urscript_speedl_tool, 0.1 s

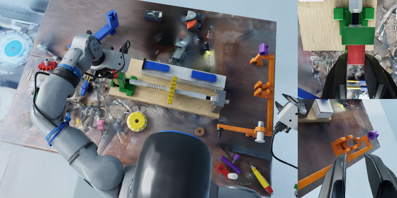R 354 702 226, -32 52 79, 49 -62 61, 23. L -111 771 332, 28 96 -5, -23 2 -97, 18. Camera 859, 0 95 31, 100 0 0

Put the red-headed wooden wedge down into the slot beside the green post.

speedl(in_tool([0.000, 0.000, 0.000, 0.00, 0.00, 0.00]), a=5) # right
rq_move(185) # right
speedl(in_tool([-0.011, 0.002, 0.014, -0.05, 0.15, -0.03]), a=5) # left
rq_move(240) # left
